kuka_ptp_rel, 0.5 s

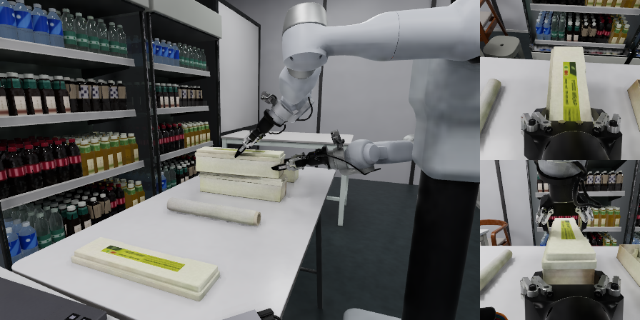R joints -64 64 -16 116 28 -12 52, 487 -77 115, 97 1 -26, 1 -100 0, 79. L joints -29 -79 76 -88 -136 -5 -70, 617 -75 153, 66 -2 -75, 1 -100 4, 79. Camera 250 886 353, 35 -91 -21, -93 -36 -1

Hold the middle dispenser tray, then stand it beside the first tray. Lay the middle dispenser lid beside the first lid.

R: GRIP(38.7)
L: PTP_REL {A1 -2.53, A2 3.20, A3 -1.20, A4 -3.10, A5 -1.45, A6 1.67, A7 -0.75}
L: GRIP(38.2)
